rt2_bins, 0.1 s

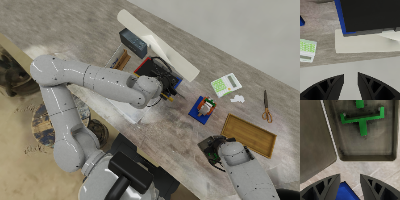R 384 -234 90, 31 16 -94, -82 55 -18, 25. L 476 101 250, 73 -9 -67, 16 99 5, 26. Camera 119 -26 954, 28 20 -94, 57 -82 0

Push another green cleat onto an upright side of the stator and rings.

0 122 122 121 123 132 135 182 128 128 128 128 128 128 180
